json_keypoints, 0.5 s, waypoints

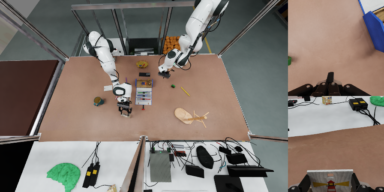R 745 -195 96, 79 -17 -59, -20 -98 0, 73. L 299 259 138, 0 0 -100, -45 -89 0, 0. Camera 859 38 1039, -33 -2 -94, 0 100 -2
{"right": {"points": [650.2, -175.4, 167.0, 754.7, -149.5, 96.4, 735.8, -240.8, 96.6]}, "left": {"points": [299.3, 258.4, 257.9, 294.5, 249.9, 137.8, 303.6, 267.8, 137.9]}}

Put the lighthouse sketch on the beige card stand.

{"right": {"points": [650.4, -175.8, 167.0, 756.5, -142.2, 96.3, 734.5, -249.0, 96.7]}, "left": {"points": [299.1, 258.6, 257.9, 294.5, 249.9, 137.8, 303.6, 267.8, 137.9]}}
